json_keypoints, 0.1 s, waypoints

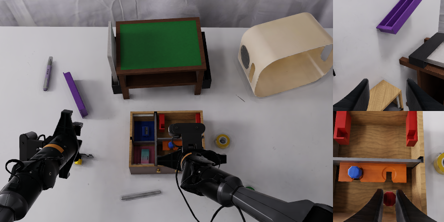R 318 -45 83, 52 2 -86, 4 -100 0, 14. L 344 237 138, 70 -12 -71, 70 -12 71, 40. Camera -9 8 972, 45 1 -89, 2 -100 0
{"right": {"points": [255.8, -47.1, 185.9, 317.2, -28.1, 83.1, 318.5, -61.8, 83.2]}, "left": {"points": [260.6, 251.4, 222.9, 364.9, 233.2, 159.0, 323.1, 240.2, 116.8]}}

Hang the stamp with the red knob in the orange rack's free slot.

{"right": {"points": [257.6, -47.6, 171.8, 319.1, -35.2, 69.0, 319.9, -55.2, 69.0]}, "left": {"points": [260.1, 251.6, 223.2, 365.1, 233.8, 160.1, 322.5, 241.1, 116.8]}}
